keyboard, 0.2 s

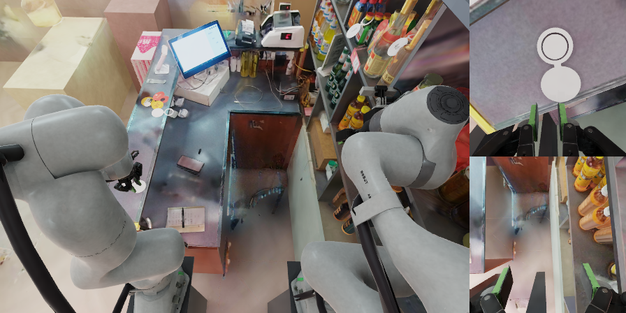R 358 592 453, 4 88 47, 100 -3 -3, 88. L -414 938 477, 0 100 -5, 45 4 89, 28. Camera 991, 0 83 55, 100 0 0

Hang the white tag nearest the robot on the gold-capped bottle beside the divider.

L> a16 f3 w1 i1 q2
